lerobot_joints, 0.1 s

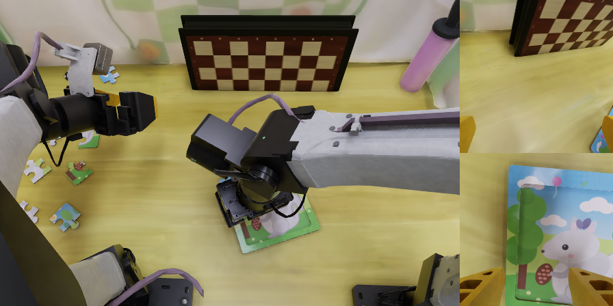R joints 63 95 58 -44 6 37, 156 41 50, 16 10 -98, 43 -90 -2, 48. L joints 29 71 41 -29 52 26, 299 246 150, 67 -52 -53, -38 -85 36, 94. Camera -55 53 582, 51 4 -86, 4 -100 -2
{"right_j1.pos": 63.0, "right_j2.pos": 94.6, "right_j3.pos": 58.1, "right_j4.pos": -44.4, "right_j5.pos": 6.3, "right_j6.pos": 37.4, "right_grip.pos": 51, "left_j1.pos": 28.9, "left_j2.pos": 70.6, "left_j3.pos": 41.1, "left_j4.pos": -28.8, "left_j5.pos": 51.9, "left_j6.pos": 26.1, "left_grip.pos": 100}

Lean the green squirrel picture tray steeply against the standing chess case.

{"right_j1.pos": 62.6, "right_j2.pos": 99.0, "right_j3.pos": 65.7, "right_j4.pos": -47.3, "right_j5.pos": 6.5, "right_j6.pos": 40.9, "right_grip.pos": 49, "left_j1.pos": 29.0, "left_j2.pos": 69.4, "left_j3.pos": 45.8, "left_j4.pos": -30.9, "left_j5.pos": 43.1, "left_j6.pos": 25.7, "left_grip.pos": 100}
